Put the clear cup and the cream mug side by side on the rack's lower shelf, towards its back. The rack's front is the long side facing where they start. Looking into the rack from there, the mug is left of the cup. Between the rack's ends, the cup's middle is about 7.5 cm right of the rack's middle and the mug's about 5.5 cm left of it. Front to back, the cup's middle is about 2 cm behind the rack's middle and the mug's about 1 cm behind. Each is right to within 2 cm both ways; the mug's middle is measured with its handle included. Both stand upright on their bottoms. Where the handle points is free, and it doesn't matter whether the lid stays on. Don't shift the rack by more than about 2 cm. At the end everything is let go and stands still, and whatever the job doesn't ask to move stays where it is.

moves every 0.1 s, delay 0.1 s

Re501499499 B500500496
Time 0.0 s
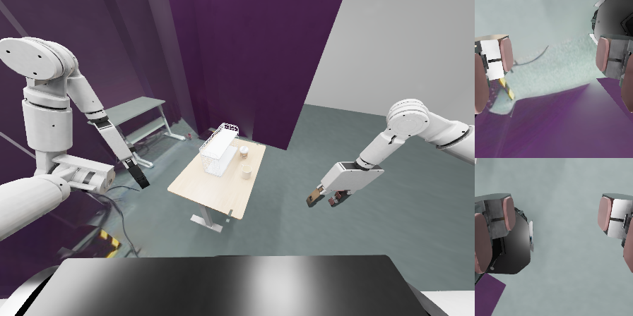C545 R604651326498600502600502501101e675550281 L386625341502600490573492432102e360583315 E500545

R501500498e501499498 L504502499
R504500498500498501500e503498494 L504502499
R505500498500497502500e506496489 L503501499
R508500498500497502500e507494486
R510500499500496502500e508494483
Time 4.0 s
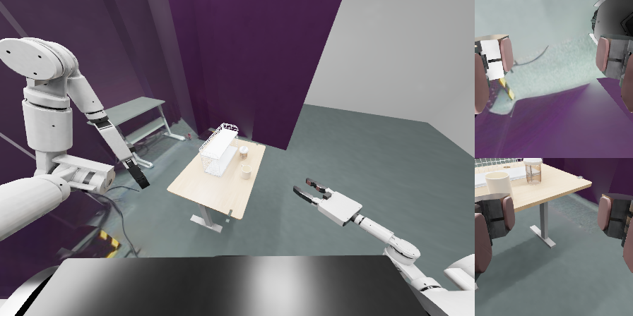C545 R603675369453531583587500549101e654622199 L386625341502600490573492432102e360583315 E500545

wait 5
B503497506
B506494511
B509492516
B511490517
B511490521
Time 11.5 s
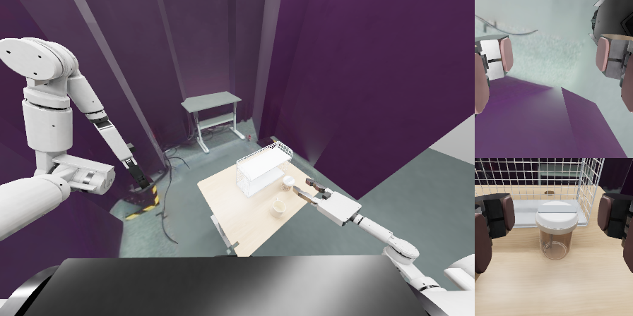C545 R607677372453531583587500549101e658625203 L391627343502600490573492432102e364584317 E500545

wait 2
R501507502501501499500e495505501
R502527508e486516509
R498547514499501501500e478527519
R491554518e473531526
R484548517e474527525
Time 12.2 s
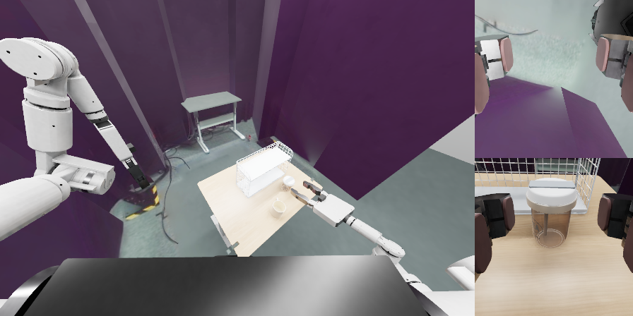C545 R612693377455532584588498548101e655630206 L395625345502600490572492431102e368583319 E500545

R485530512e483517518
R493510505e493506508
R499501501
hold
hold
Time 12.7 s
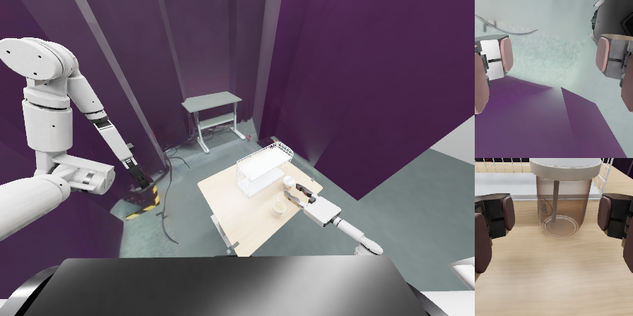C545 R602703379454531583587500548101e645638213 L391627343502600490573492432102e364584317 E500545

hold
R500500506501499499500
R501501512
R501500512
R498501511
R495504512
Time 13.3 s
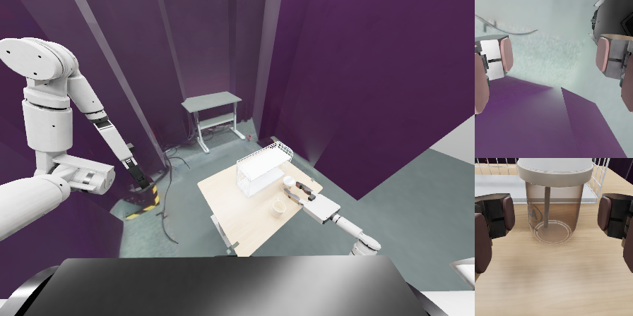C545 R607701384455530584588499548101e648638217 L395625345502600490572492431102e368583319 E500545

R494504512
R494502510
R495501508
R498500505500500500460
R499500502500500500460
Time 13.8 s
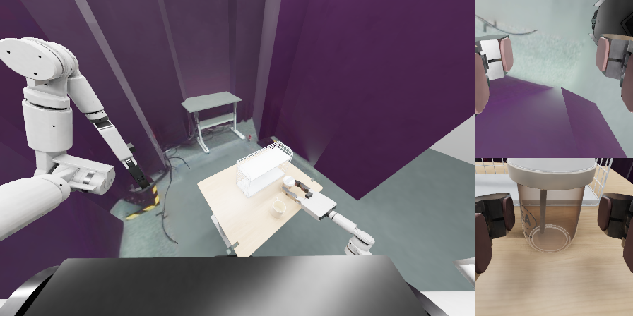C545 R605702389454530584588498548072e647640221 L395625345502600490572492431102e368583319 E500545

R500500500500500500460
R500499500500500500469
R500500500500500500477
R500500500500500500477
R499499500500500500477
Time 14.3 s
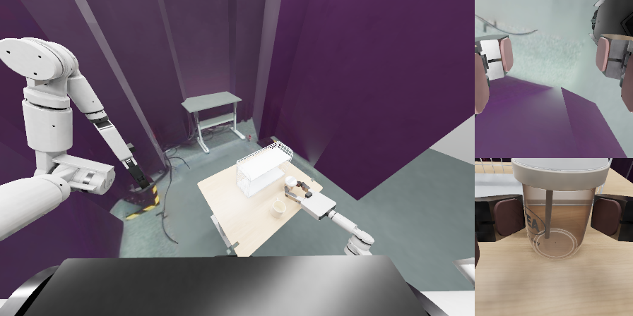C545 R605703389455531584588498548051e648640221 L395625345502600490572492431102e368583319 E500545

R500494500
R500489500
R499486500
R499487500
R499487501
R499487501
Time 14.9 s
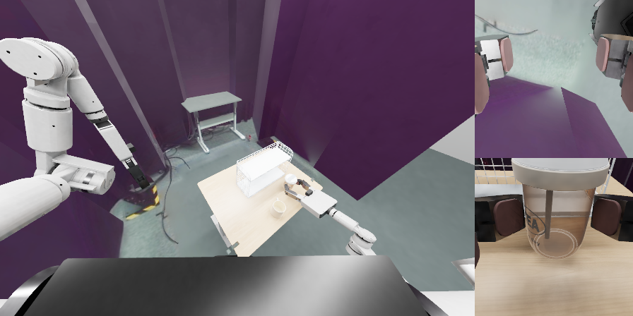C545 R604696390454530584588499548051e650638220 L395625345502600490572492431102e368583319 E500545

R499486501
R499487501
R499493501
hold
hold
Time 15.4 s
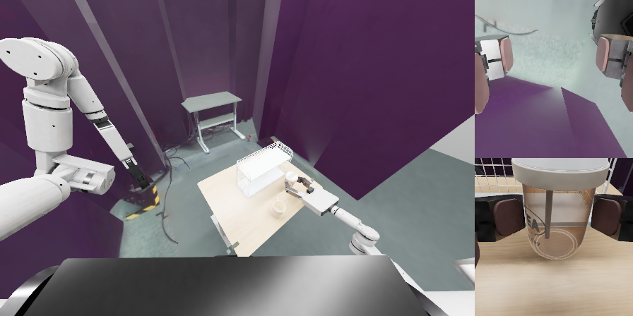C545 R603691390454530584588499548051e652637222 L395625345502600490572492431102e368583319 E500545

hold
R495502508e493506506
R481508530500501500490e477517525
R462510555e461526547
R444505566e452525560
R440498561e454517557
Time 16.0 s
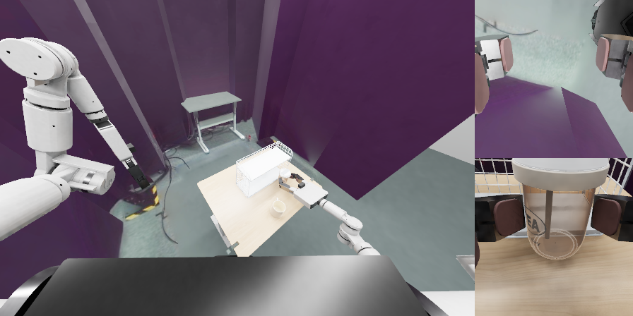C545 R590696409456531584588498547050e642643234 L395625345502600490572492431102e368583318 E500545

R455495541500499501490e469508539
R481495517e487502517
R496497504
hold
hold
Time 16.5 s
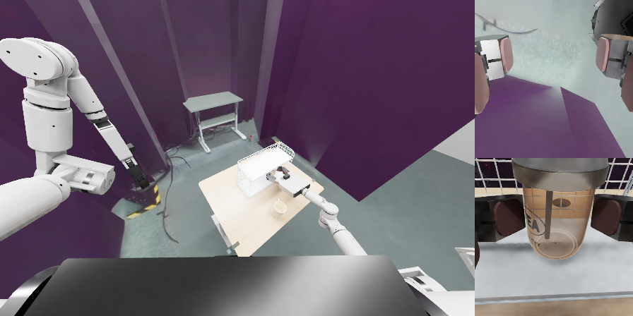C545 R572697419453531583587499549050e627649248 L391627343502600490573492432102e364584317 E500545

hold
R498500506
R496501511501500501490
R495501513
R495502510
R495503510
R494505511
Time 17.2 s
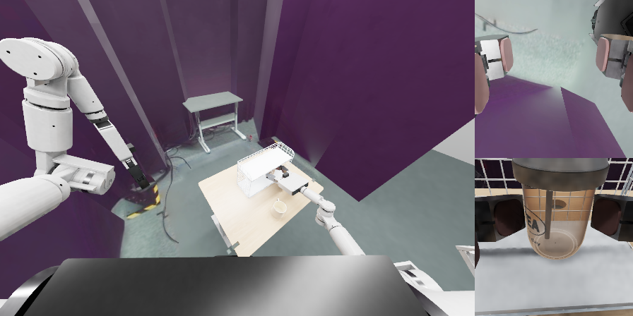C545 R571699425454531583587499549050e624649253 L391627343502600490573492432102e364584317 E500545

R494504510
R496505507
R497506504
R498504502
R500503501
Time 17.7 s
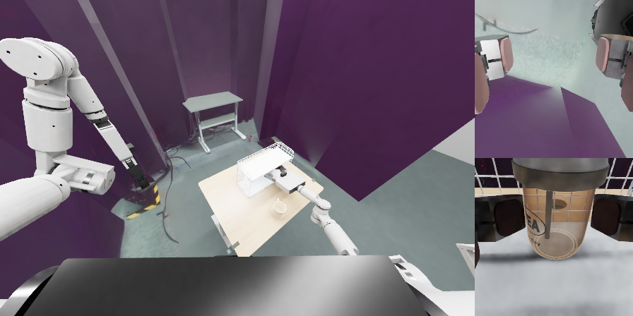C545 R569701428454530583587499549050e620649257 L391627343502600490573492432102e364584317 E500545

R500502500500501500540
R499501500500501500540
R499500500500500500540
R500500500500500500517
R500500500500500500507
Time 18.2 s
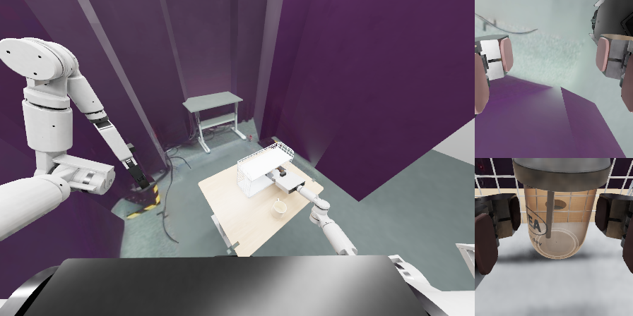C545 R569701428454530584588499548100e619649256 L391627343502600490573492432102e364584317 E500545

hold
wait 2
R503499494
R506498489
R507499488
R507499489
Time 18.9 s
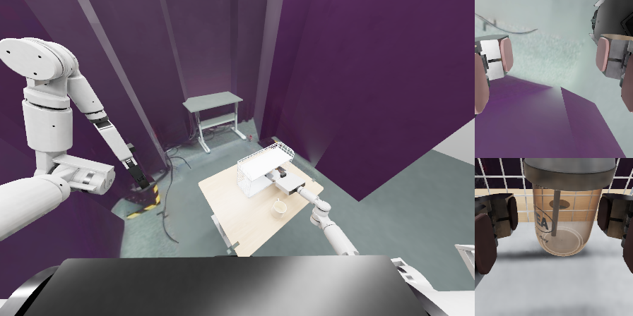C545 R569701425454530584587500548101e620649254 L391627343502600490573492432102e364584317 E500545

R504500493
R504497493
R505493491
R506493489
R506493489
